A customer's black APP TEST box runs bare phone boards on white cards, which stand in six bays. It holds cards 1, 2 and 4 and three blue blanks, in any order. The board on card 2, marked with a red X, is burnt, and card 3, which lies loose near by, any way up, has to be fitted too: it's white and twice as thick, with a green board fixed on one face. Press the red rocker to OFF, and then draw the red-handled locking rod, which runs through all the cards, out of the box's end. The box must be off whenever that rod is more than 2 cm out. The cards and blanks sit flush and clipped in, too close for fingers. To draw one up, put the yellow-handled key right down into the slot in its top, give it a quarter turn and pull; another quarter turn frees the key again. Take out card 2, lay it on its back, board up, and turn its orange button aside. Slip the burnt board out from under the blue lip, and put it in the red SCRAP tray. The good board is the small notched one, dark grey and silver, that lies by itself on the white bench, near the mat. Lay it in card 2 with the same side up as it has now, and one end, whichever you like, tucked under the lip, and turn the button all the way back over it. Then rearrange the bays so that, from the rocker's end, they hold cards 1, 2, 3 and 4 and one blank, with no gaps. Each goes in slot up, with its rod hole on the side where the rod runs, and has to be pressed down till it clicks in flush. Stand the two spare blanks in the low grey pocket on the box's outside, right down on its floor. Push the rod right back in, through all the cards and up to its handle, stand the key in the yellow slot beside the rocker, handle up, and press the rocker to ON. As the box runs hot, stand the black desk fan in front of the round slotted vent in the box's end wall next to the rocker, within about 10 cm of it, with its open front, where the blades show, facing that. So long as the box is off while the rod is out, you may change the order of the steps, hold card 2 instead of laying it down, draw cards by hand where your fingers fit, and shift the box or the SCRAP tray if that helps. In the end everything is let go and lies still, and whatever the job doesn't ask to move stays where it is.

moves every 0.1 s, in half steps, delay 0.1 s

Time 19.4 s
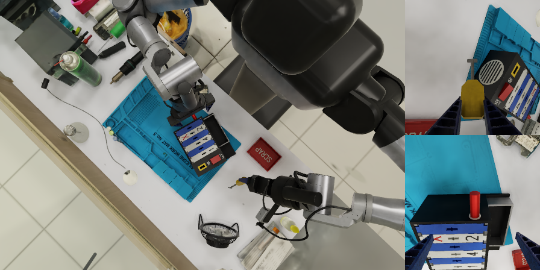C586 R495734283509598485587500550104e457676354 L536731227443582505421444526027e634643218

L455484510528482487490
L454484512529482486490
L453484510527480485490
L453484510527480485490
L453484510525480484490
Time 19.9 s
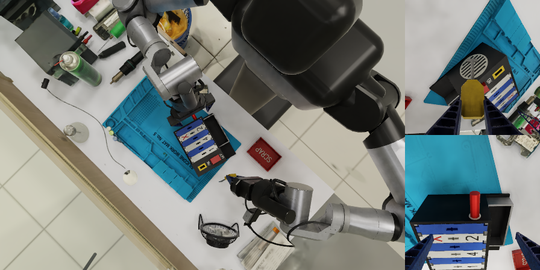C586 R495734283509598485587500550104e457676354 L525727231453586519412453498027e622653213

L453484510524480482490
L454486512525480480490e432534488
L456486513525480480490e430530492
L454484512525480480490
L457486511522480481490
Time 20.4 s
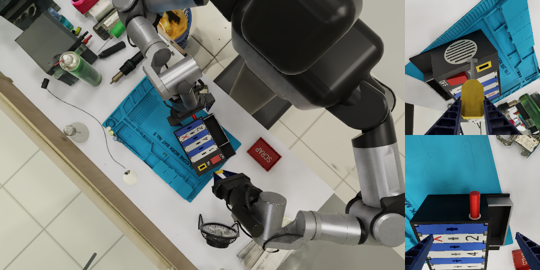C586 R495734283509598485587500550104e457676354 L514723235465588532408473473027e606660210

L473492504513488488490
L479496505512488485490
L478496507515486482490
L476494508512488485490
L482502502508490490490
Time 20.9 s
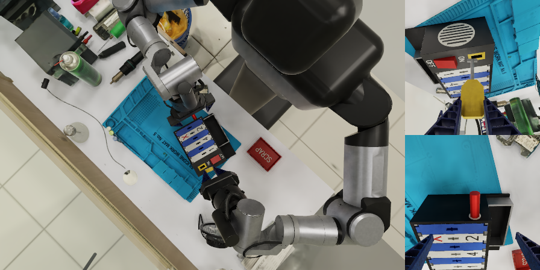C586 R495734283509598485587500550104e457676354 L507721237473587540409491459027e593662210

L485508505505494493490
L490510505505496493490
L490508503504496495490
L491508501504496495490
L490508503504496495490
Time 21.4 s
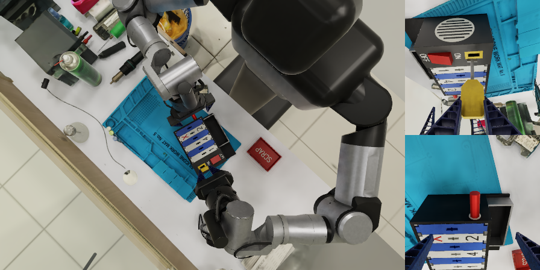C586 R495734283509598485587500550104e457676354 L504722238476587543411498454027e587663211

L490508505504496495490
L495506502
hold
hold
hold
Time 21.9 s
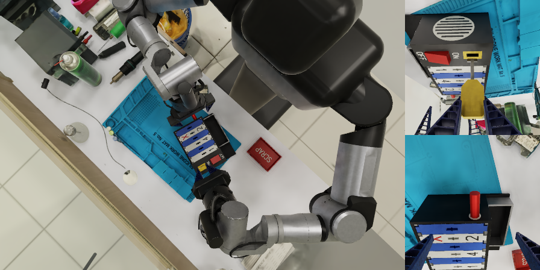C586 R495734283509598485587500550104e457676354 L503724239477587544412501453027e585664211

L500506500
L500512500
L500514500
L500514500
L498514499
L501516498
L501512498
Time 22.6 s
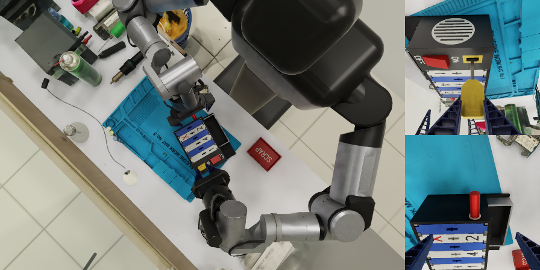C586 R495734283509598485587500550104e457676354 L503726239477587545412501453027e585665212

L501506498
hold
hold
L501520498
L500534500
L502534501
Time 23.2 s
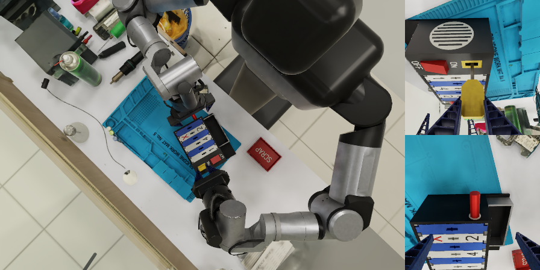C586 R495734283509598485587500550104e457676354 L503729239477587544412501453028e585666212

L500524500
L500512500500500500521
L500504500500500500521
L500502500500500500515
hold
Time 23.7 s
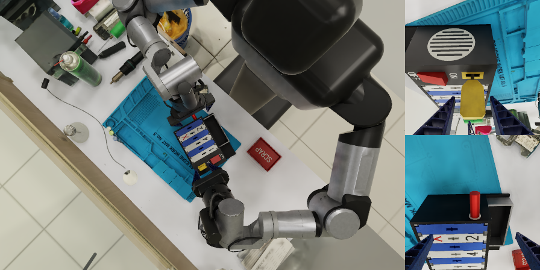C586 R495734283509598485587500550104e457676354 L503733239477587544412501453046e585668212

hold
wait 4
L505484493
L508466484
L508454479
L507454481
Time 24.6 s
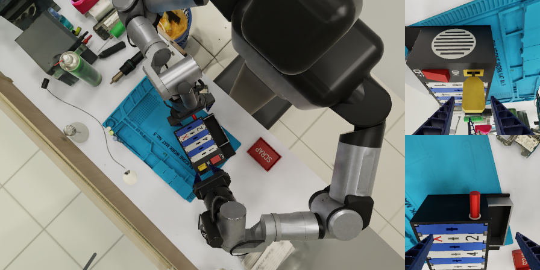C586 R495734283509598485587500550104e457676354 L504731237478587545412502452047e585667212

L504472489
L501488496
L500496500
hold
hold
L499496502
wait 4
R499508504500502500480 L499500502492512503500
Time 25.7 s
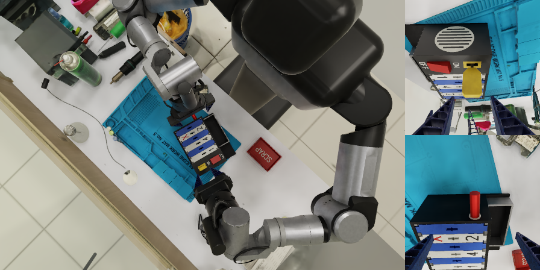C586 R495734283509598485587500550104e457676354 L505725235477587544412501453047e586664211

R497516507500502500480 L499500502484526509500
R498522512500500500468 L499502504481534510500
R497522514500500500478 L500502504482534508500
R499522514500500500468e499494519 L499502504482532508500
R499522514500500500478e499494519 L499502504482532508500
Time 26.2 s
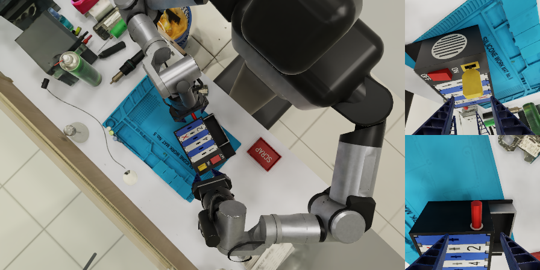C586 R494738285508598484588501548060e457677357 L504725235481591537404490476047e583662212

R498522510500500500478 L499504504483534506500
R501522509501500498488 L499502504483534504500
R502524505501500498488 L499502504483534504500
R501526503502500501494 L499502504483534504500
R502516501503500499469 L499502504483536504500
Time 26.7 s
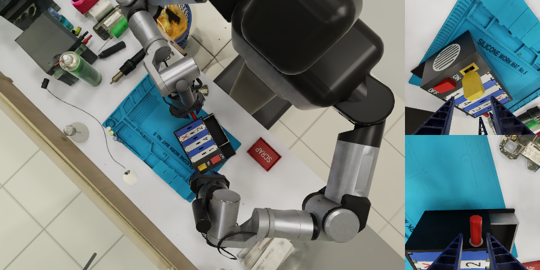C586 R493743287508598484588501548031e458678361 L504725236485595529402483505047e579661212

R504506501501500498471 L499502504483536504500
R502502501500500500484 L499502504484534502496e477502508
R500502500500500500487 L499502504485534501500e477502510
R495500509500500500487 L496500505487534501500
R490500520500500500487 L497502501487532501500
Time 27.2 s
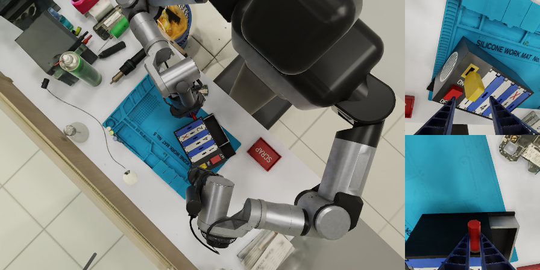C586 R494744287508598485588500548014e458678361 L504726237491598518410484541044e573660214

R489500522 L500502500492522499500
R489502522 L499502502494514500500
R487500523 L498502499496510500500
R485500527 L499502502496512500500
R485500527 L500502500496512499500
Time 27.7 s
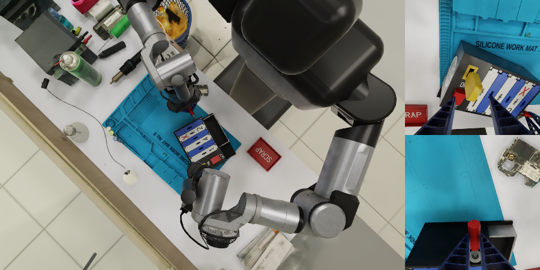C586 R491745292508598485588500548014e458675367 L503726237493599513418487556044e570658215

R485500527 L500502500494512498500
R485500527 L500502500494512500500e493484502
R491500518 L500502500496508500500e496484500
R491500518 L499500497498506499500
R489500524 L498500499498508499500
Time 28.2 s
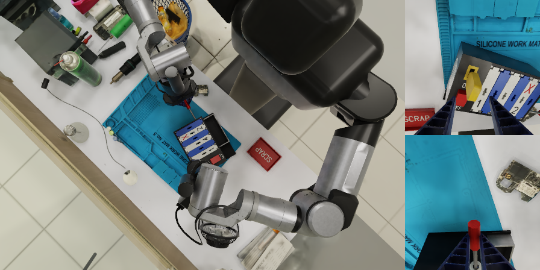C586 R487745298508598485588500548014e458671374 L503726238495599510424490564044e569656216

R487500527 L500502500496510499500
R487500527 L500502500496510499500
R487500527 L500502500496510499500
R488500525 L499502497496510500500
R488500525 L499502497496508500500
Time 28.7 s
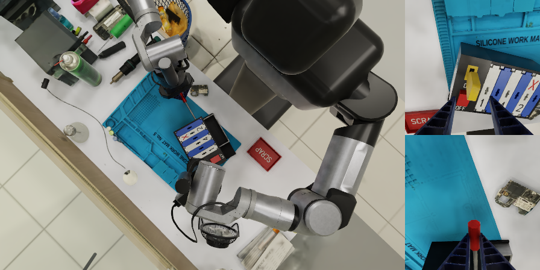C586 R484745304508599485588500548014e459665381 L503726238496600508430492571044e567656217

R488500525 L500502500496508499500e495486502
R488498525 L499502502496510499500e493484502
R488498525 L498502499496510500500
R488500525 L500502500498508499500
R490500526 L500502500498510499500
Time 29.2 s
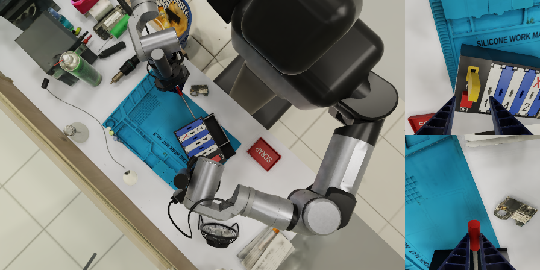C586 R480745311508599485588500548014e461658388 L503726238497600505436494576044e566654217

R490500526 L498502499496510499500
R488500525 L499502497496510499500
R487500527 L498500499496510499500
R488500525 L501502498496508499500
R486510518 L500502500496508499495
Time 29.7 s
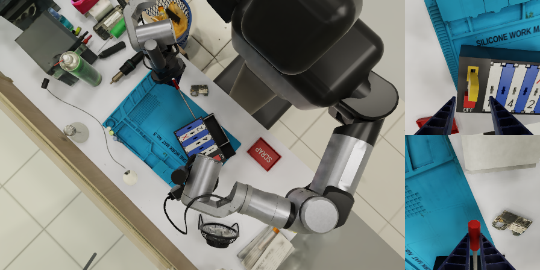C586 R477745317508598485587500548014e462650392 L503726238499600503442497582044e564653218

R484520513 L501504498496508499495e495488502
R484524513 L497504501496510499500e494486504
R484524513 L498504499496510499500
R487524510 L497504501498510499500
R490522509 L498502499498508499500
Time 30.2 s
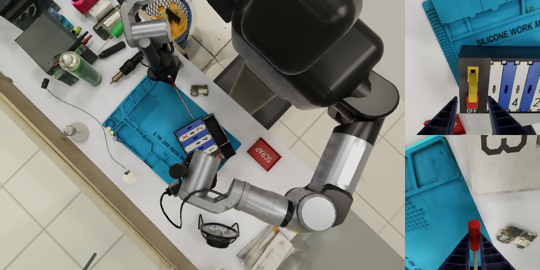C586 R473749321508599485587501549014e463649394 L503727238500600501449500586039e563651219

R493524502 L499506497498504499495
R494526498 L498510499498500499495
R495528496 L500512500
R493528495 L500512500
R493528495 L500514500
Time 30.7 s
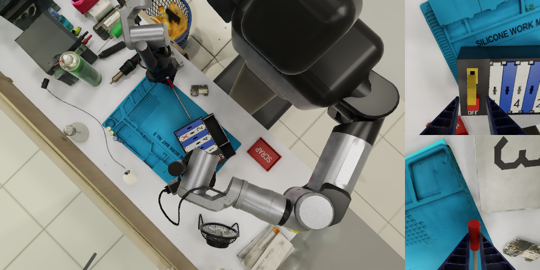C586 R470755321508598485588501548014e463654393 L503728238501600499452501588035e562652220

R496520499 L500510500
R500518500 L500518500500500500495
R501522498 L498526499500500500495
R503514499 L502520501
R502504501 L500508500
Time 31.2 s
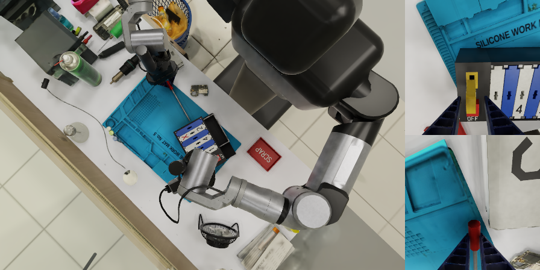C586 R469761320508599485588501548014e464659393 L503731239501600499452501588031e562653220

R502502501500500500521 L498502499499500502469
R503502499500500500521 L500502500499500502469
R503500499498500499517 L501502498500500500483
R504500500 L501504498500500500490
L500502500500500500490
